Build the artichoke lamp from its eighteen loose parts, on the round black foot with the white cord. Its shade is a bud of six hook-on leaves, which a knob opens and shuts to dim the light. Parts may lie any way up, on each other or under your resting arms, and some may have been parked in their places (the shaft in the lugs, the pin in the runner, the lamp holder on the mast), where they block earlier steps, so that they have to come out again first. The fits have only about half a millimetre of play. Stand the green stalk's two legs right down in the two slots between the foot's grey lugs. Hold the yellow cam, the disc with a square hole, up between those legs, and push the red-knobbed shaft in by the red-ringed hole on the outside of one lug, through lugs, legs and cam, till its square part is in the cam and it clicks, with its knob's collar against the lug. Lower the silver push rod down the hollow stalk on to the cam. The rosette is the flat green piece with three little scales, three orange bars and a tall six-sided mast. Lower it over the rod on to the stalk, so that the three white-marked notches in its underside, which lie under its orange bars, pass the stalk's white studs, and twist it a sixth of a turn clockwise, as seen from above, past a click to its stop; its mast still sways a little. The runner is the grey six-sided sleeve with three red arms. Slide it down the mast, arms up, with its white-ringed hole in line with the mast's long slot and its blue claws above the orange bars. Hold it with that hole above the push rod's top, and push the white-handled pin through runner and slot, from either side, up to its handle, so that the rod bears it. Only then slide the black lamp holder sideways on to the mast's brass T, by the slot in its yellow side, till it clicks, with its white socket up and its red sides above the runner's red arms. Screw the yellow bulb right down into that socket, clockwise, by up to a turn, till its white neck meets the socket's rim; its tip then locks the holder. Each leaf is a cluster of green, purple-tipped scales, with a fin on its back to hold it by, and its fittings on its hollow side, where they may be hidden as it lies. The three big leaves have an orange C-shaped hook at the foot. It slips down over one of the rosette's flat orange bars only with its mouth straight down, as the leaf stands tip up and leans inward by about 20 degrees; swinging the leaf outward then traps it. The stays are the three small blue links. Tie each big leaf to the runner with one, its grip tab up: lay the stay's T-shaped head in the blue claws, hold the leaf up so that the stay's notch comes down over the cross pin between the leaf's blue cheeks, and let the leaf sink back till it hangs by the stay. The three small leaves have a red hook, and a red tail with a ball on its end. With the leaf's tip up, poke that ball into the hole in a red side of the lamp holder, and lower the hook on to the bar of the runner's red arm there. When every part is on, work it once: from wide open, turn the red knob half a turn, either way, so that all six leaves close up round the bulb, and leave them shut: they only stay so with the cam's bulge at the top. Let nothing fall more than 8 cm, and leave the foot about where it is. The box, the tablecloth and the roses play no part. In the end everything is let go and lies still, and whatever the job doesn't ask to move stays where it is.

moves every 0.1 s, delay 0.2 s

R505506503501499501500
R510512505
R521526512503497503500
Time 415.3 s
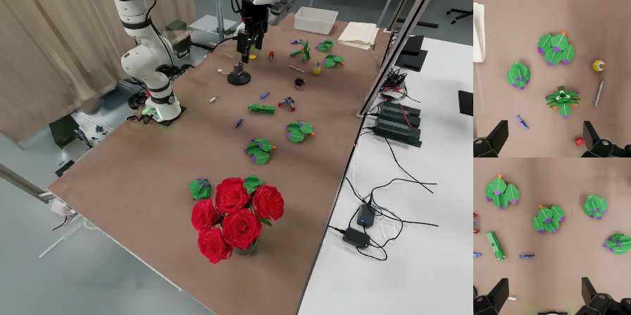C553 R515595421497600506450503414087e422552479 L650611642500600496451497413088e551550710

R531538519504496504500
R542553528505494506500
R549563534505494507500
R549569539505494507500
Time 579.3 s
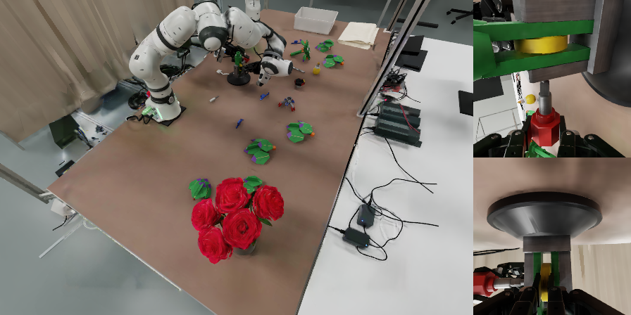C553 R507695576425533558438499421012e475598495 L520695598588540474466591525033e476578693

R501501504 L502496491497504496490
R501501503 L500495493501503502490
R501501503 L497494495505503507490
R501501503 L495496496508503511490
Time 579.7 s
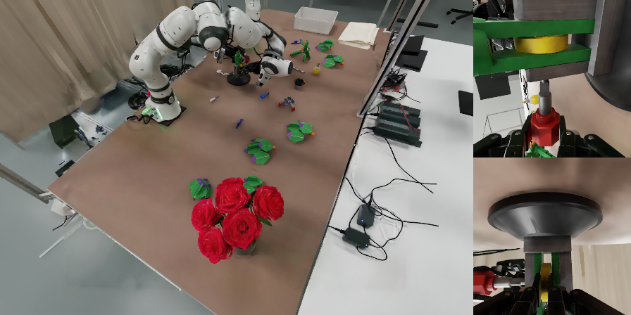C553 R507695576425533558438499421012e475598495 L520695598589535472470593522033e475579693

R501501503 L493499498510502515490
R501501503 L494503497509502516490
R501501503 L495506497507502515490
R501501503 L498505495503502509490
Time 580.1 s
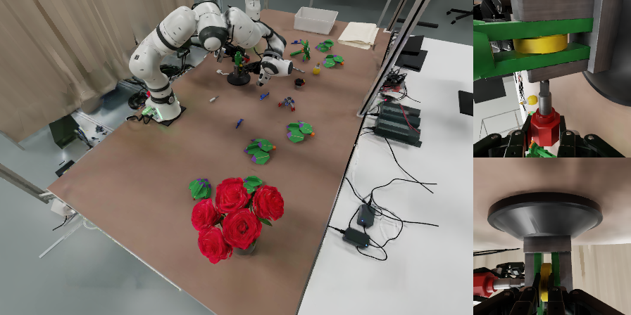C553 R507695576425533558438499421012e475598494 L520695598587543475465589529033e478576693

R501501504 L500504493500502504490
R501501504 L500500493495502498490
R501501504 L500497493492502494490
R501501504 L498496494491502492490
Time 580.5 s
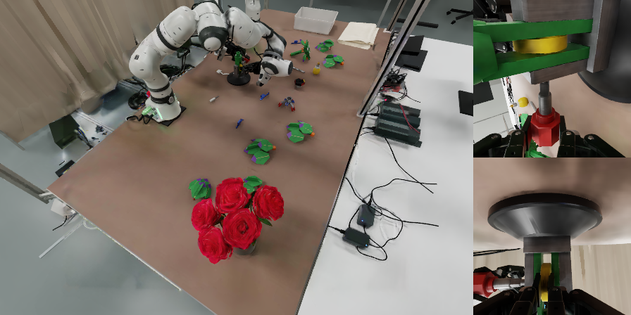C553 R507695576426533558438499421012e475598494 L520695597584548476460586532033e481574692

R501501504 L497496496490503490490
R501501504 L497497495494503493490
R501502503 L497498494497503497490
R501502503 L498498494498502499490
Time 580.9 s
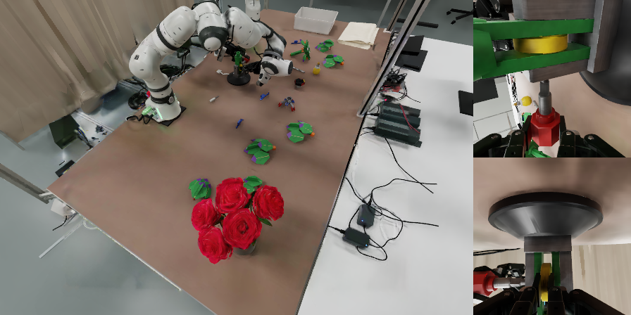C553 R507695576426533558438499421012e475598494 L520695598587543473464589527033e479575693

R501502503 L498499494
R501502503 L498499494
R501502503 L498499494
R501502503 L498499494
R501502503 L498499494
R501502503 L498499494
R501502503 L498499494
R501502503 L498499494
R501502503 L498499494
R501502503 L498499494
R501502503 L498499494
R501502503 L498499494
R501502503 L495499491
R501502503 L493499488
R501502503 L492499487
R501502503 L491499485
R501502503 L489499483
R501502503 L488499482
R501502503 L487499480499503500490
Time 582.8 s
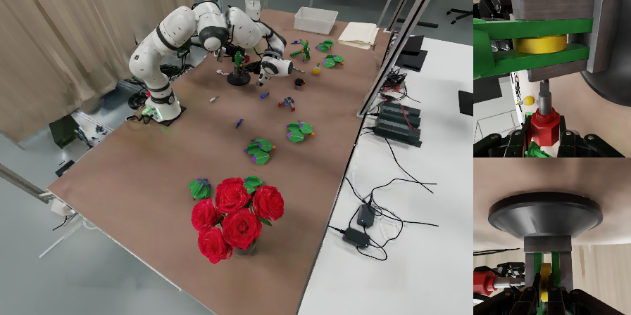C553 R507695576426533558438499421012e475598494 L520695598587542474465590527033e478576693

R501502503 L486499478499503500490
R501502504 L485499477499503500490
R502501504 L486499477498503501490
R502501504 L486499477498504501490
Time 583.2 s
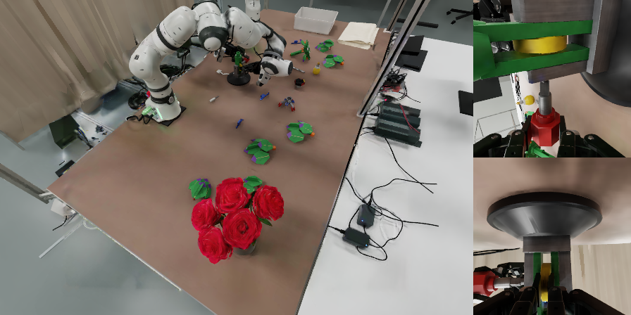C553 R507695576425533558438499421012e475598494 L520695598587542475465590527033e477577693

R502501504 L486499477498504501490
R502501504 L486499477498504501490
R502501504 L486499477498504501490
R502501504 L486499477498504501490
R502502504 L486499477498504501490
R502501504 L486499477498504501490
R502501504 L486499477498504501490
R502501504 L486499477498504501490
R502501504 L486499477498504501490
R502501504 L486499477498504501490
R502501504 L486499477498504501490
R502501504 L500500500500500500490
R502501504
R502501504
R502501504
R502502504 L504500504
R502501504 L508500508499501500490
R502501504 L508500508
R501501504 L511500512499502500490
R501502503 L513500514499503501490
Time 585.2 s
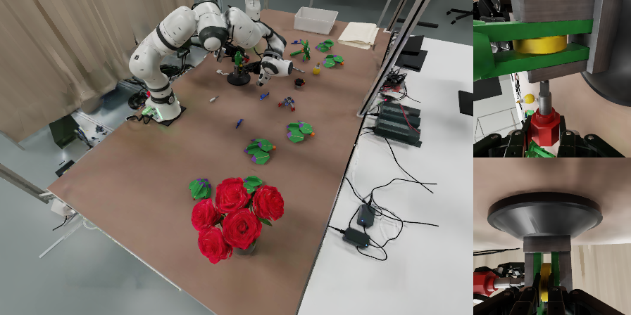C553 R507695576426533558438499421012e475598494 L520695598587542475465590527033e477577693

R501502503 L514500516498503501490
R501502503 L514500517
R501502503 L515499519
R500502502 L516499521
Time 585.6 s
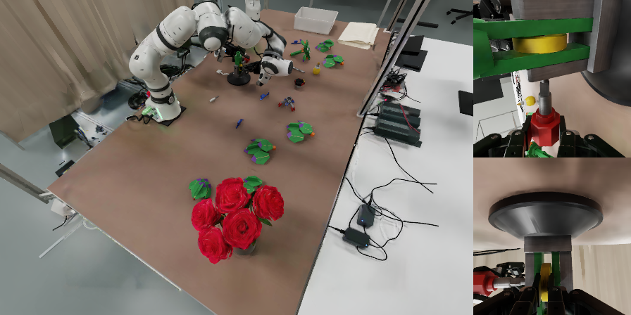C553 R507695577426533558438500421012e475598495 L521695598587541472466590527033e477576693

L517499522
L519499524499500501490
L518499522
L516499521
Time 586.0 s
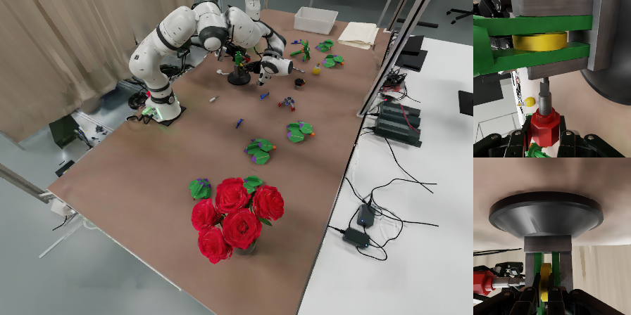C553 R507695577426533558438500422012e475598495 L522695599586541471466590527033e478575694

L514499519
L513499518
L513499517
L512499517
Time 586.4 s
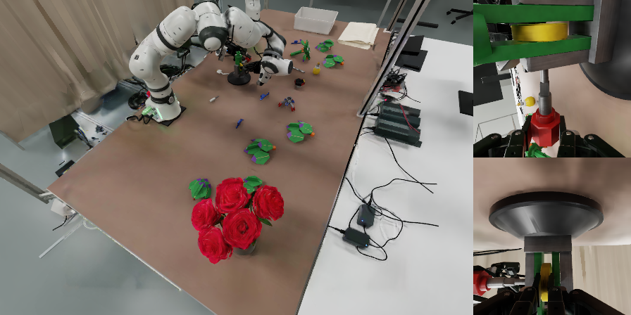C553 R507695577426533558438500422012e475598495 L523695600586542470466590527033e478575695

L511500515
L510500513
L510500513
L511500513
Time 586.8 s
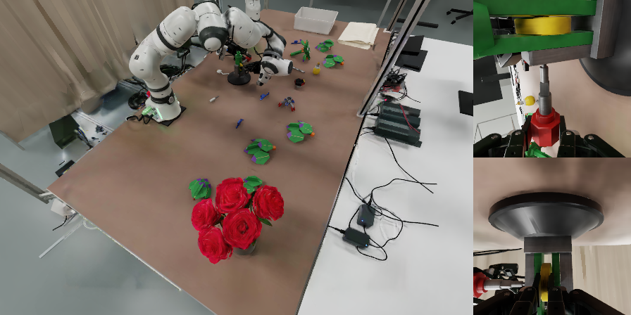C553 R507696577426533559438500422012e475598495 L523695601586542470465590527033e479574696

L511500513
L511500513
L511500513
L510500513
L509500511
L505500508
L503500504
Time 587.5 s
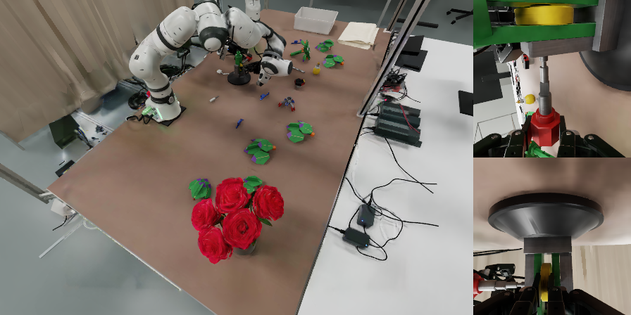C553 R507696577426533559437500422012e475598495 L525695603586542471465590526033e479573696

L502500503
L502500502
L503500503
L503499503
L503499503
L503499502
L502500502
L502500502
L502500502
L502500503
L500500499
L497500496
L494499493
L492499491
L492500490500499500490
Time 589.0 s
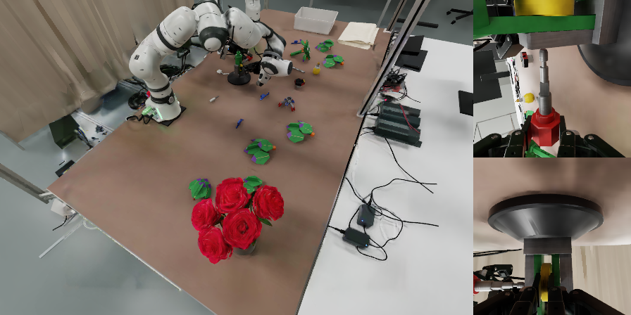C553 R507696577426533559437500422012e475598495 L525695603586542471465590526033e480573696

L492500490
L493501491500498499490
L493502491501497499490
L494503492501497498490
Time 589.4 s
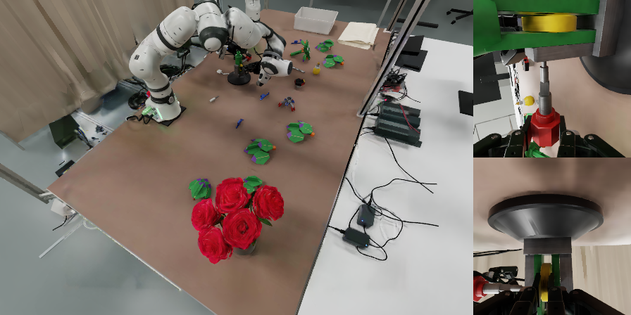C553 R507696577426533559437500422012e475598495 L523694601585543469464590525033e480573696

L496503494501497498490
L498503495502497498490
L499503496502497497490
L499503496502497497490
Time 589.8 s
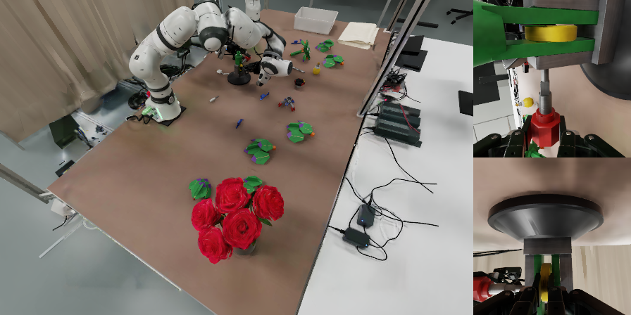C553 R507696577426533559437499422012e475598495 L521694600585544469463589525033e480573696

L499503496502497497490
L500503496502497497490
L500503496502497497490
L500504496501498497490
L500504498501498498490
L500504499501498498490
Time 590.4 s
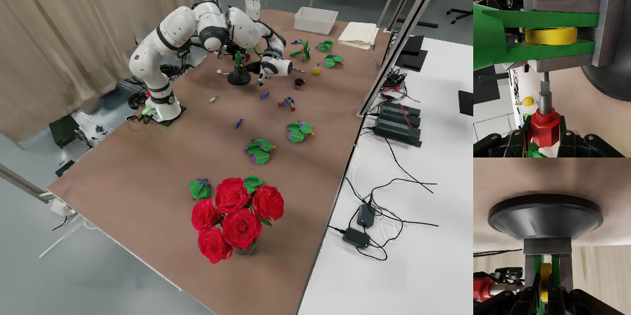C553 R507696577426533559437499422012e475598495 L521694600585543470463590525033e479573696

L501504500502498498490
L501504500502498498490
L501504500502498498490
L501504500
L501504500
L501504499
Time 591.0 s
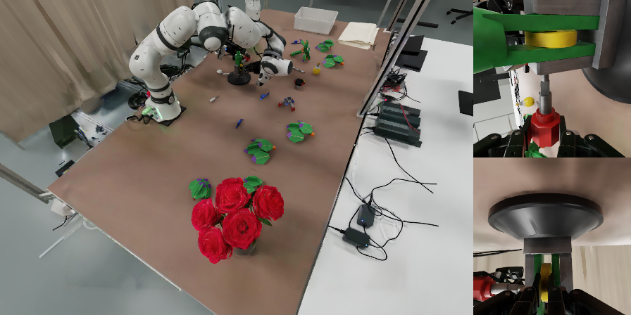C553 R507696577426533559438500422012e475598495 L521694600586543471464590525033e479574695

L501503499
L500502499
hold
L499501499
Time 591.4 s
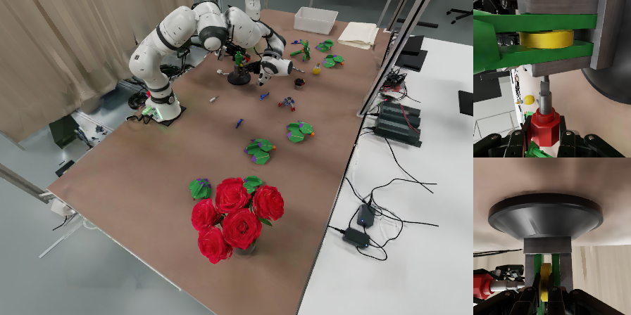C553 R507696577426533559437500422012e475598495 L521695599587542472465590525033e478575694

L498500497
L498500496
L497500495
L496500494
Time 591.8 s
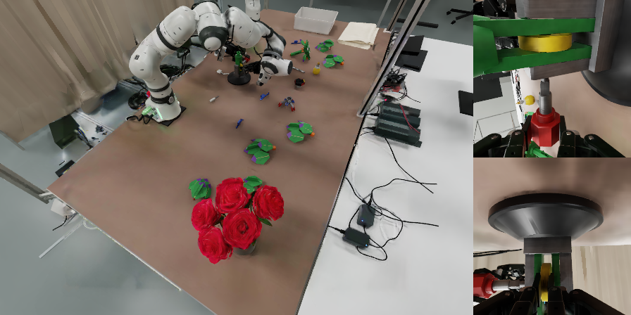C553 R507696577426533559438499422012e475598495 L521695599587542473465590525033e477576694

L496500493
L496500493
L496500493
L496501493
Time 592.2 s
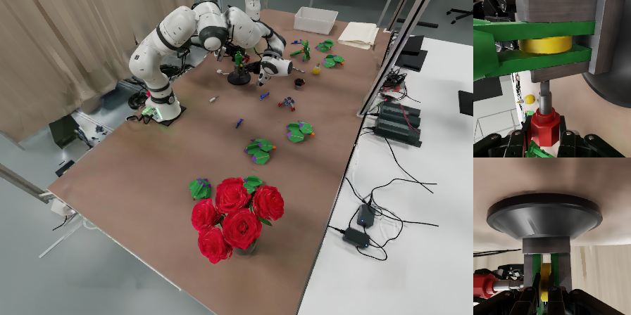C553 R507696577426533559438499422012e475598495 L520695599587541474465590525033e477576694

L496501493
L497501493
L497501493
L496501493
L496500493
L496500493
L496500493
L496500493
L496500493
L496500493
L496500493
L496500494
L496500494
L496500494
L496500494
L496500494
L496500494
L496500494
L496500494
L496500494
L496500494
L496500494
L495500494
L495500494
L495500494
L497500497
L499500499
L501500501
L501500502
L501500502
L501500502
L501500502
L501500502
L501500502
L501500502
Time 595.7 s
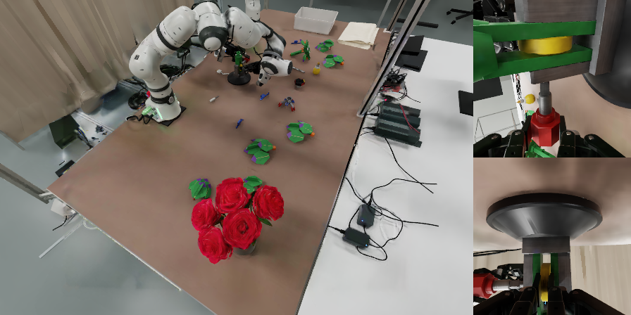C553 R507696577426533559438500422012e475598495 L521695598587541474465590526033e477577693

L501499503
L500499503
L499498504
L499498504
